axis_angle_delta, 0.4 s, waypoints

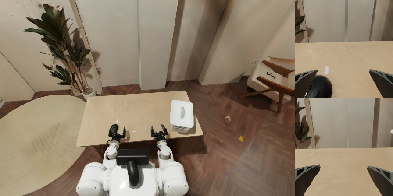R 471 -164 125, 98 18 -7, 18 -98 -6, 85. L 474 181 82, 98 -8 -19, -8 -100 2, 85. Camera -129 -52 1206, 65 -2 -76, -1 -100 2

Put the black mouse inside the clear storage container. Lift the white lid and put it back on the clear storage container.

right position: -0.5 -1.4 9.7; rotation: 0.55 0.19 0.81 16.1
left position: 1.1 1.9 0.7; rotation: 0.14 0.79 -0.59 14.2
